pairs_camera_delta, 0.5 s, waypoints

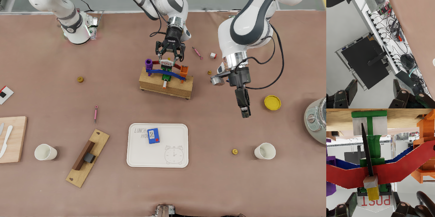R 19 -212 931, -21 92 -32, 98 19 -9, 59. L 310 23 752, 19 98 -4, 47 -5 88, 60. Camera 1050, -2 -33 -94

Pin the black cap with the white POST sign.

R: rotation rx=+0.2 ry=+0.6 rz=+0.5 grip=+10 | L: position x=+0 y=+0 z=+0 rotation rx=+0.0 ry=+0.7 rz=+0.0 grip=-1
